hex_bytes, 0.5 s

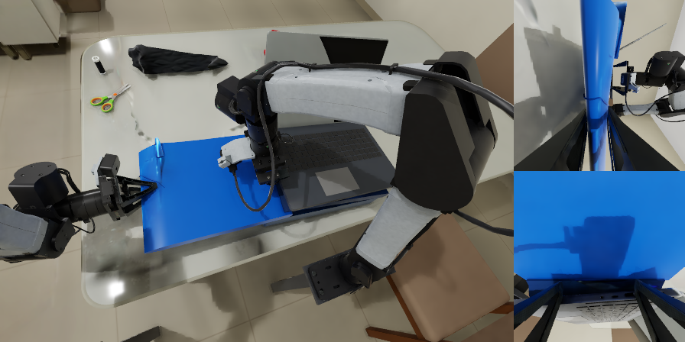R 93 492 291, 22 97 4, -25 2 97, 98. L -172 515 217, 90 16 40, 15 -99 5, 29. Camera 599, 12 87 48, 99 -14 0

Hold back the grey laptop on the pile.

7F47FD80580080080000083E7B86A880E818813FFF
